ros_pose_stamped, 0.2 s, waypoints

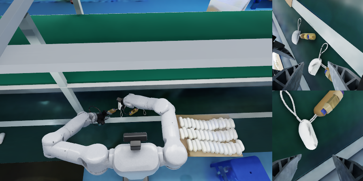R 551 105 117, 44 37 -82, 23 84 50, 49. L 427 204 123, 39 -69 -61, -33 52 -79, 39. Camera -173 9 1390, 55 -3 -83, -4 -100 0
right_pose: {position: {x: 0.5512, y: 0.1052, z: 0.1167}, orientation: {x: 0.171, y: 0.939, z: 0.230, w: 0.192}}
right_gripper: {position: 0.0489}
left_pose: {position: {x: 0.4269, y: 0.2039, z: 0.1234}, orientation: {x: -0.244, y: 0.864, z: -0.427, w: 0.105}}
left_gripper: {position: 0.0393}

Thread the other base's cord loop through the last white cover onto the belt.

finished: true
